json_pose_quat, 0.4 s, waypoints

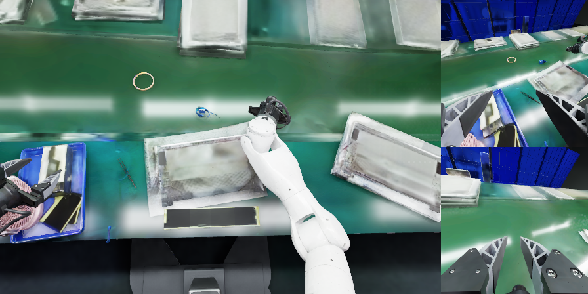R 656 -255 92, 79 -38 -48, -36 -92 14, 23. L 352 404 281, 74 -30 -60, -38 -93 0, 80. Camera 150 3 933, 37 -6 -93, -2 -100 6
{"right": {"position": [0.656, -0.255, 0.092], "rotation": [0.151, 0.852, -0.123, 0.486], "gripper": 0.023}, "left": {"position": [0.352, 0.404, 0.281], "rotation": [0.087, 0.877, -0.172, 0.441], "gripper": 0.080}}

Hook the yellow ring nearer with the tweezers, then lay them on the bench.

{"right": {"position": [0.665, -0.411, 0.138], "rotation": [0.199, 0.817, -0.215, 0.497], "gripper": 0.024}}
